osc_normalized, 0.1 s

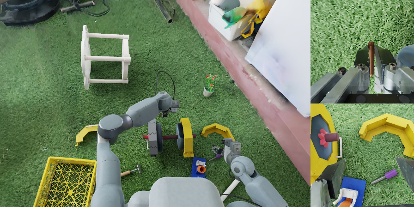R 369 -297 269, 54 7 -84, 6 -100 -5, 70. L 596 20 185, 15 -7 -99, -98 -10 -15, 9. Camera 63 58 1472, 43 2 -90, 3 -100 -1

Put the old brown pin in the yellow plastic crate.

[-0.033, 0.022, 0.013, -0.002, 0.054, -0.023, -0.38, 0.011, 0.045, 0.065, 0.001, -0.032, -0.008, 1.00]
